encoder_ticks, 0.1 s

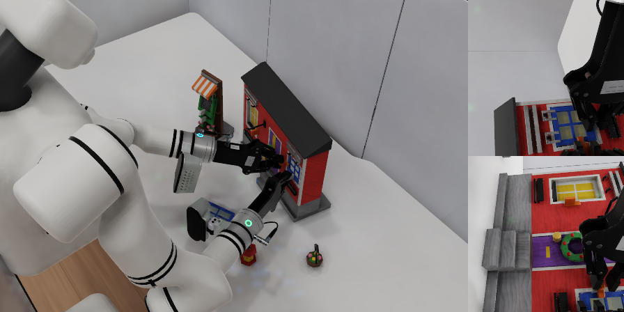R joints 18 119 -157 -41 -110 60 72, 430 -100 121, 95 31 -5, 5 -1 100, 13. L joints -14 -129 -52 -64 -50 -10 308, 434 -68 142, 78 -57 -25, -19 17 -97, 14. Camera -104 -627 989, 41 54 -73, 80 -60 0
2252,3404,260,1584,798,2735,2869,13,1890,577,1457,1316,1476,1929,5550,14

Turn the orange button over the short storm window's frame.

2252,3404,260,1584,798,2735,2869,10,1911,583,1461,1295,1479,1939,5557,14
